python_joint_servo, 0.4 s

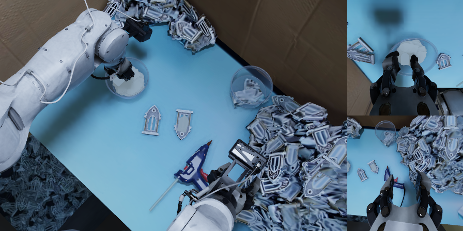R joints -92 -98 56 -123 -129 36 80, 379 -106 171, 69 -20 -70, -27 -96 0, 59. L joints 21 -68 -22 -40 24 -4 -68, 554 269 43, 11 -4 -99, -32 -95 0, 29. Camera 202 -20 1022, 28 11 -95, 37 -93 0
right.servo_j([-1.609, -1.713, 0.976, -2.150, -2.243, 0.635, 1.400])
right.gripper.move(0.059)
left.servo_j([0.373, -1.186, -0.376, -0.699, 0.419, -0.076, -1.187])
left.gripper.move(0.029)

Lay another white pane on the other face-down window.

right.gripper.move(0.060)
left.servo_j([0.380, -1.198, -0.372, -0.675, 0.423, -0.085, -1.172])
left.gripper.move(0.028)
